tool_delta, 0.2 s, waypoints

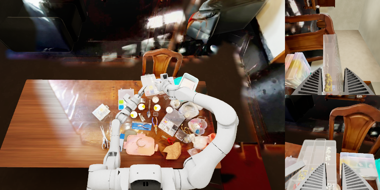R 141 1110 632, -19 76 62, 97 4 25, 36. L 41 1176 626, 58 0 82, 0 -100 0, 51. Camera 1415, 1 91 42, 100 -1 0

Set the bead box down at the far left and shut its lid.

R503510484500500500507 L500500500500500500491
